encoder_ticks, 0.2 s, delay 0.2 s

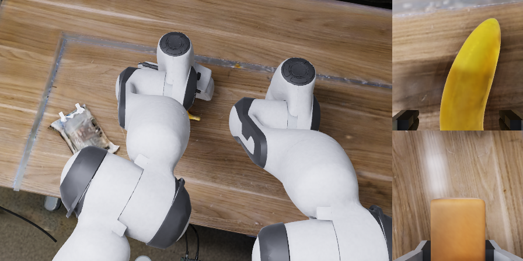R joints 19 31 -8 -114 7 145 -29, 595 -133 100, 0 0 -100, 99 -17 0, 38. L joints -30 50 22 -98 -26 143 56, 649 141 24, 0 2 -100, -10 -99 -2, 76. Camera 155 -5 1285, 30 5 -95, 18 -98 0
2263,2402,1960,747,2127,3698,1721,38,1707,2621,2295,936,1756,3670,2688,76

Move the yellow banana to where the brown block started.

2263,2402,1960,747,2127,3698,1721,0,1718,2623,2283,941,1744,3670,2693,19
